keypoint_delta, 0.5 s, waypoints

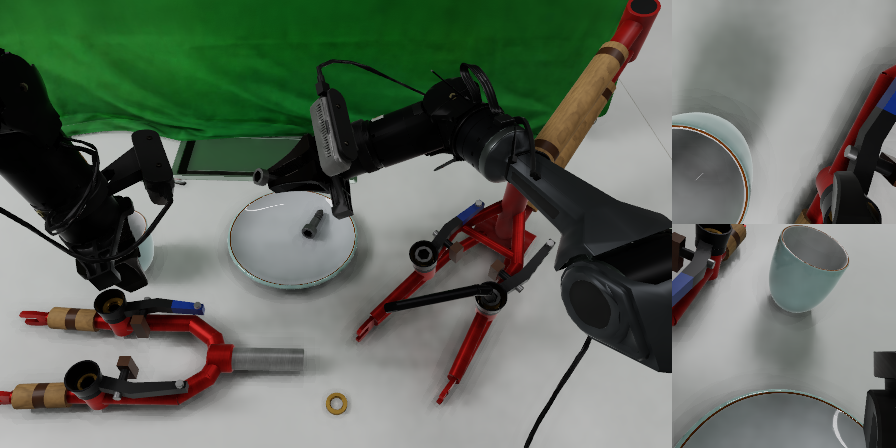R -56 407 435, -89 45 -3, -20 -34 92, 11. L -204 421 310, 18 98 5, 43 -3 -90, 36. Camera 536, 3 75 67, 100 -3 0

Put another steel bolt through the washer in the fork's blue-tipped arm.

R500500500498496511502504489 L517507543646390563610466496
